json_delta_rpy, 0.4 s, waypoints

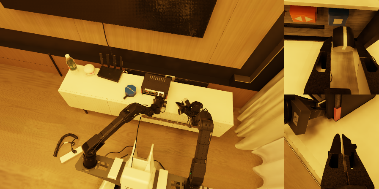R 487 -164 89, 60 71 -38, 76 -65 -1, 0. L 540 -35 22, 86 -6 -50, -3 -100 6, 24. Camera -202 -51 1320, 49 12 -86, 24 -97 1

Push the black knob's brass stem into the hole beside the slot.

{"right": {"position": {"x": -0.2, "y": -0.1, "z": -0.2}}, "left": {"position": {"x": 1.0, "y": 0.9, "z": -1.1}, "grip": 0.38}}
